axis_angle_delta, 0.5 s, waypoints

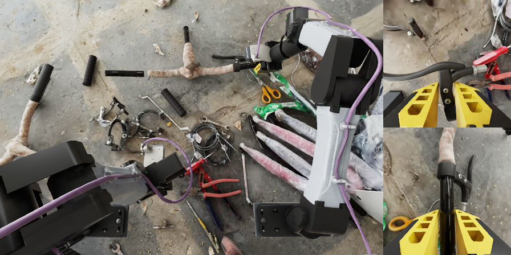R 518 -244 78, 13 44 -89, 98 9 18, 22. L 112 101 89, 11 -4 -99, 6 -100 4, 22. Camera 84 -1 799, 26 0 -97, 0 -100 0

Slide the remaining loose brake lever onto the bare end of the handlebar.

right position: 0.0 0.0 0.0; gripper: 0.0
left position: 2.6 5.0 4.5; rotation: 0.72 0.36 -0.59 3.4; gripper: 0.0
